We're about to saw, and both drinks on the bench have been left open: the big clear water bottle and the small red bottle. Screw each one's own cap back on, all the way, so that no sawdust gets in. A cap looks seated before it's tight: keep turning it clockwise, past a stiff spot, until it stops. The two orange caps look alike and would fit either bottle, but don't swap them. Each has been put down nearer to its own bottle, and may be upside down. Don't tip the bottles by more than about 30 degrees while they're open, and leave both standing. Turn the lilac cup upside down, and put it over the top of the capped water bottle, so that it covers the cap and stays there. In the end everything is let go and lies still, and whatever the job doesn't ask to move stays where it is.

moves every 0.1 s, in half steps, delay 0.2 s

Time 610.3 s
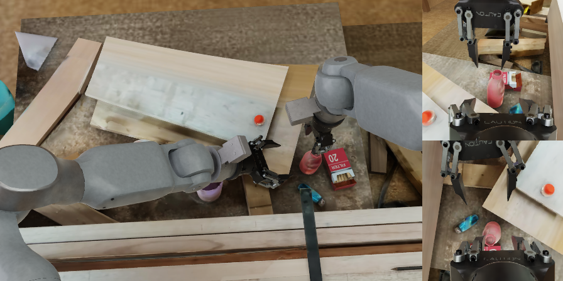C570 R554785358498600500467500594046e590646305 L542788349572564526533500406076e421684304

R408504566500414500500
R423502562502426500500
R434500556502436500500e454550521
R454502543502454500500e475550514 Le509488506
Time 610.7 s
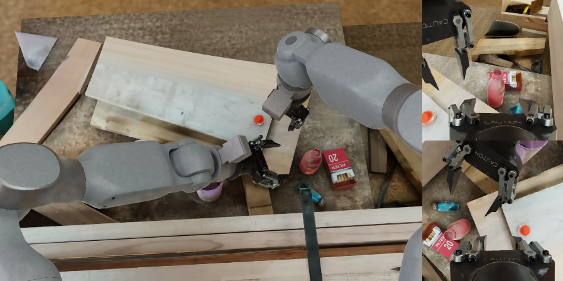C570 R536784370499600498417500555043e576651312 L542789349572564526533501406076e422683304

R461504528500468502500 Le509486506
R481502515500484500500
R495500507
hold
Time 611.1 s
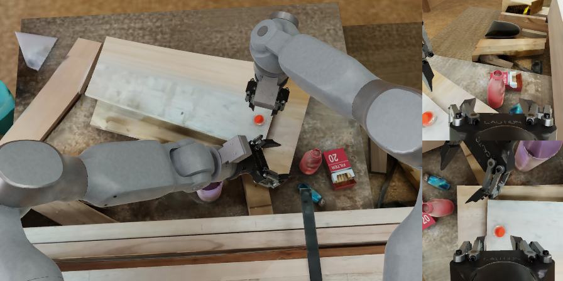C570 R527785377499600499403500526043e569658314 L542788349572564526533501406076e423682305

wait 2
R502512498 L513512504
R502522498 L529526509
R504538499 L533530511
R504548499e510552504 L528526515
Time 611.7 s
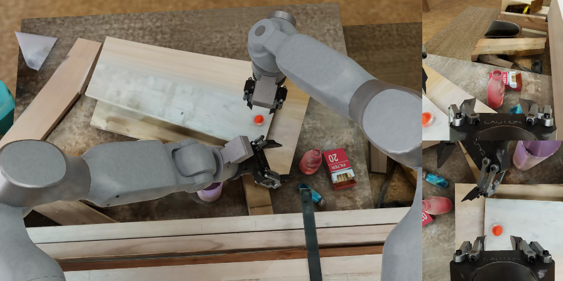C570 R527786377499600499403499526043e568660315 L544790349572564526533501406076e424683305

R505550497e514556502 L514512510
R499544496 L503504505
R500532500
R498524502
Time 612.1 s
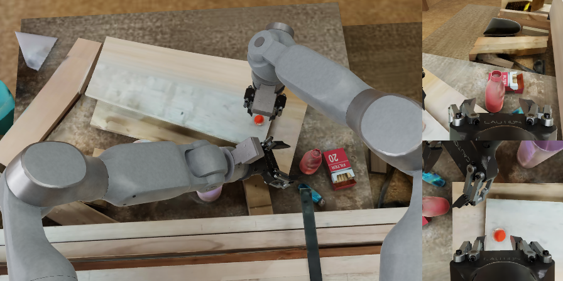C570 R528795377500600499403500525043e569668315 L549794350572565526533501406076e430687306

R498516500e506526499
R500510500e511526498
R498506500
R500504502
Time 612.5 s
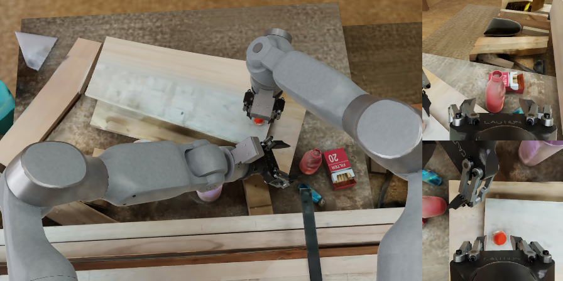C570 R527799377500600499403500525043e569672315 L549794350572564526533501406076e430687306

R502502500500502500460
R500502500500502500460
R498502500500500500469
R498502498500500500474e506510499
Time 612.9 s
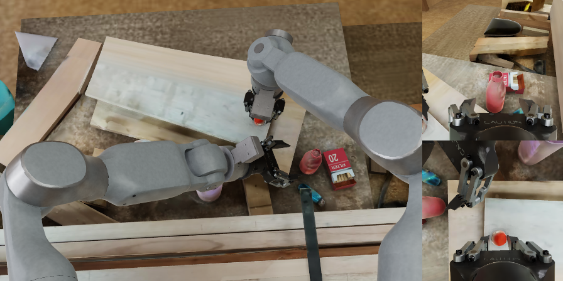C570 R528800377499600499403500526032e570674315 L549794351572564526533501406076e430687306

R500500500500500500474e506510499
R498500498498502500474
R500486498
R498472500
